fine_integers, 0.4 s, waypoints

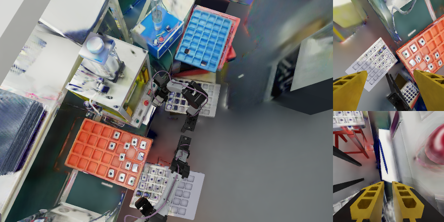R 280 -136 52, 31 52 -80, 95 -21 23, 15. L 113 504 247, 39 15 -91, 79 -56 25, 94. Camera 94 191 1327, 7 -22 -97, -95 -32 0
27954,-13640,5206,-21139,-18384,-8969,1549,11305,50376,24667,26380,14500,6494,9440

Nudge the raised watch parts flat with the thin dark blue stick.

28923,-9298,2828,-20858,-17485,-8565,1484,11305,50376,24667,26380,14500,6494,9440
